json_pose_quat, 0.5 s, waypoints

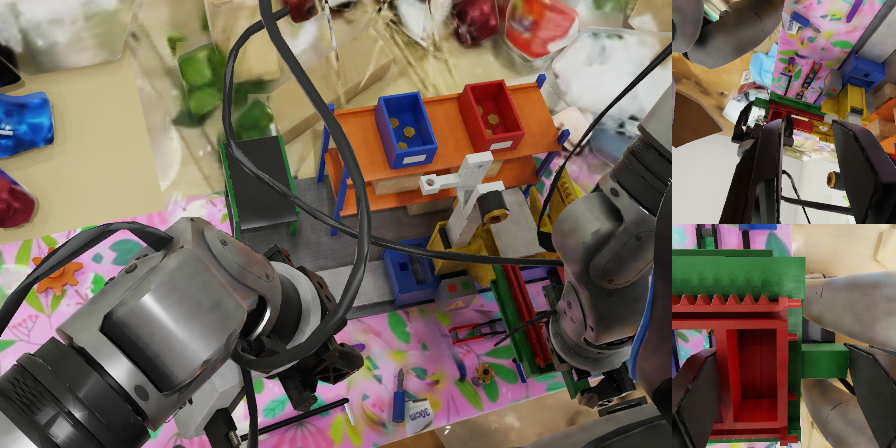R 133 -125 78, -1 -26 -97, -100 5 -1, 64. L 159 98 212, -4 -52 -85, 97 18 -16, 27. Camera 20 194 715, 40 -21 -89, -28 -95 10
{"right": {"position": [0.133, -0.125, 0.078], "rotation": [0.093, 0.683, -0.718, 0.093], "gripper": 0.064}, "left": {"position": [0.159, 0.098, 0.212], "rotation": [0.150, 0.602, 0.752, -0.224], "gripper": 0.027}}

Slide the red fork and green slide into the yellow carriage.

{"right": {"position": [0.142, -0.126, 0.078], "rotation": [0.092, 0.683, -0.718, 0.094], "gripper": 0.050}, "left": {"gripper": 0.028}}
